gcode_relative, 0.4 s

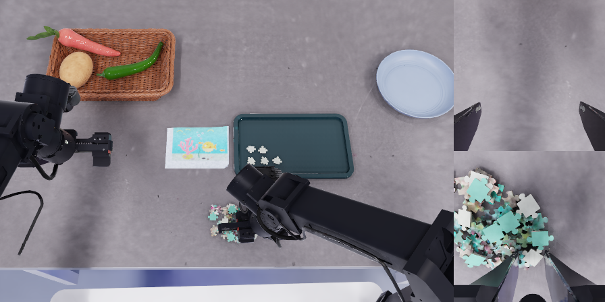R 187 -78 15, 1 13 -99, 9 -99 -13, 23. L 312 264 139, 24 0 -97, -1 -100 0, 87. Camera -4 -3 848, 41 -2 -91, -3 -100 1

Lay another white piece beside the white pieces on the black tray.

T1 G91 G1 X0.5 Y-0.3 Z-0.9 A-0.2 B0.1 C0.0 S18.0
T2 G91 G1 X0.0 Y0.0 Z0.0 A0.0 B0.0 C0.0 S87.8
